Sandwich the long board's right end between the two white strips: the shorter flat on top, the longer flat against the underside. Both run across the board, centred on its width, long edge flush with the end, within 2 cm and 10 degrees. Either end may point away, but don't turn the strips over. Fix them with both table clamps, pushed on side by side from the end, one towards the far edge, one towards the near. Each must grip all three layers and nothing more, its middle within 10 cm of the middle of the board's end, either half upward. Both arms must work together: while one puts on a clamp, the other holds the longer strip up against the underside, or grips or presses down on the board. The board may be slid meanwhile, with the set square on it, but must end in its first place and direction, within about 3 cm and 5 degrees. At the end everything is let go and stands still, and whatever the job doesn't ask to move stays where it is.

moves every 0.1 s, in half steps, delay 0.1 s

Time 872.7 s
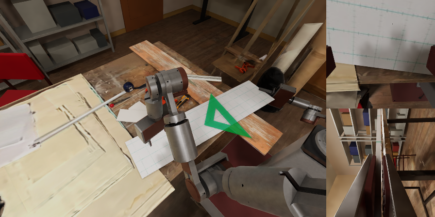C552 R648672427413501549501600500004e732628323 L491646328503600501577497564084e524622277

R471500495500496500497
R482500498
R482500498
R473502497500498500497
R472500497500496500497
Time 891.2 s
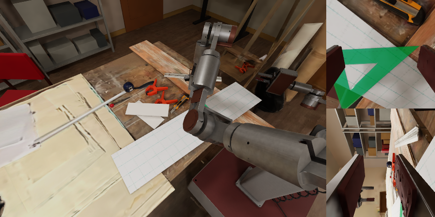C552 R637647431409500542500600500026e746629330 L535638389501600503530497595077e521592313

L490500499500500500506
L490498499
L492498499e481490494
L492500499e479488494
L492500499
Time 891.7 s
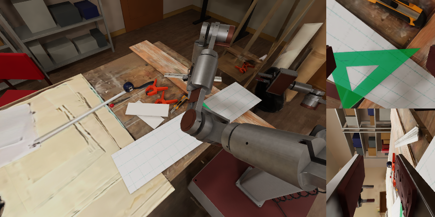C552 R637647431409500542500600500026e746629330 L532637389501600502530497595083e519591312

L494498499
L494498499
L494500499
L496500498
L496500500
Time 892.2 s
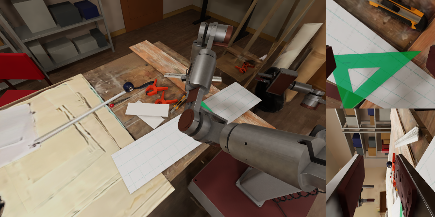C552 R637647431409500542500600500026e746629330 L531637388501600502529498596083e518590312

L496500500
L494498499
L494498499
L496500500
L496500500
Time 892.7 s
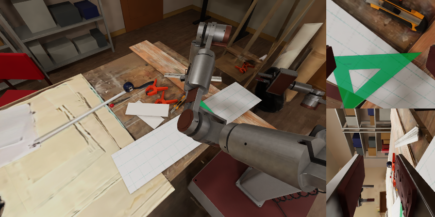C552 R637647431409500542500600500026e746629330 L530637388501600502529498596083e517590311

L496500498e489494495
L496500498e487494495
hold
hold
hold
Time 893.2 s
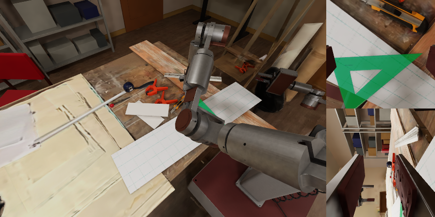C552 R637647431409500542500600500026e746629330 L529637388501600502530498595083e514590308

hold
L456526503503492494500e488510481
L357586498510478485500e463532442
L275634471514468482500e450546411
L305618451511472489500e461538424
L412554470506486497500e484518462
L485512494
